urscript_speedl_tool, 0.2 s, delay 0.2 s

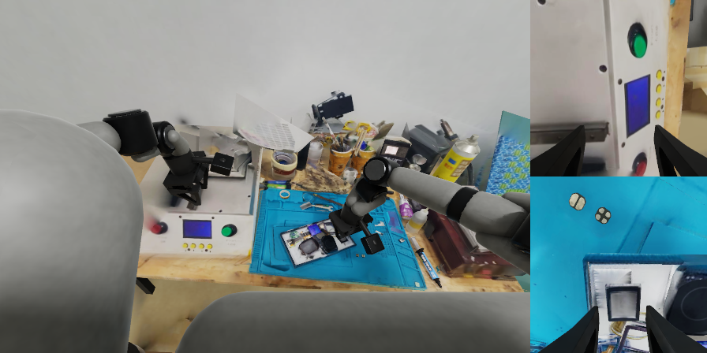R 232 627 376, 0 100 1, -93 0 -37, 33. L -160 442 377, 18 98 -1, -10 0 -100, 50. Base. Camera 652, 0 71 70, 100 0 0

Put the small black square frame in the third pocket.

speedl(in_tool([0.015, 0.015, 0.032, -0.03, 0.03, 0.00]), a=5) # right
rq_move(159) # right
speedl(in_tool([0.000, 0.000, 0.000, 0.00, 0.00, 0.00]), a=5) # left
rq_move(113) # left
set_base([0.000, 0.000, 0.00])
